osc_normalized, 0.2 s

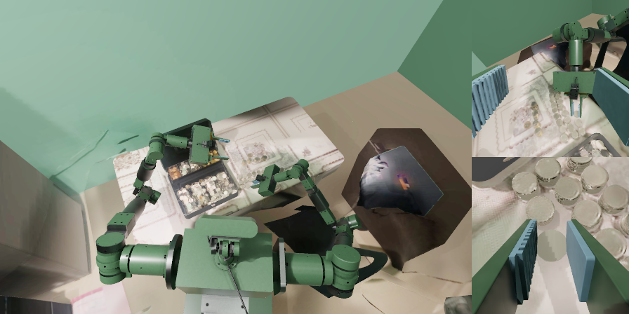R 466 -106 24, 16 60 -79, 97 -25 1, 23. L 462 37 344, 13 -92 -38, -96 -2 -30, 70. Camera -160 -31 1245, 54 2 -84, 6 -100 1

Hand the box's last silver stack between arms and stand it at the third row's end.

[-0.001, -0.003, -0.018, 0.000, 0.000, 0.000, 1.00, 0.000, 0.000, 0.000, 0.000, 0.000, 0.000, -0.63]
